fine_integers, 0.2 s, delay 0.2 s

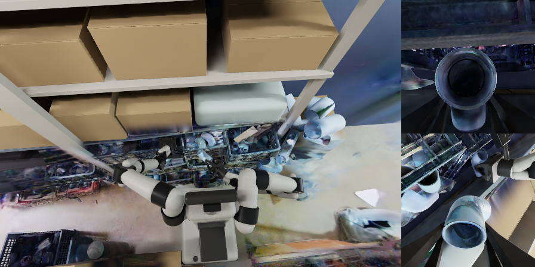R 301 -31 1033, 79 61 -4, -49 67 56, 48. L 496 214 1007, 90 -1 -44, 1 100 0, 47. Camera -139 35 2209, 47 -2 -88, -8 -100 -2
30078,-3083,103323,-601,16946,9590,4784,49641,21424,100709,91,20296,-64,4718

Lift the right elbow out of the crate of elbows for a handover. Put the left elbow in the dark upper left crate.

30084,-3083,103324,-600,16945,9589,368,49141,21536,101151,91,20296,-64,6771
